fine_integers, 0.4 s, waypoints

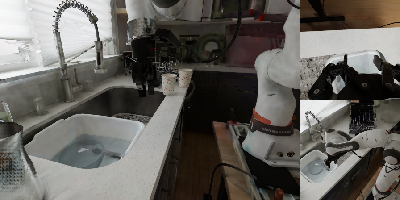R 430 168 137, -14 22 -97, 12 97 20, 64. Camera 296 625 305, 25 -90 -37, -96 -26 0
43050,16785,13664,-1649,-29692,-3176,6408

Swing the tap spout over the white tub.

48055,12442,15162,1487,-30594,-4149,1695
